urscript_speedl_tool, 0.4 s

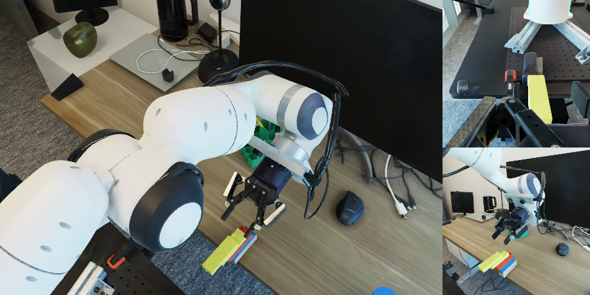R 32 708 356, -60 37 -71, -76 1 65, 60. Camera 887, 0 78 63, 100 0 0

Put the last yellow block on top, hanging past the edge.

halt
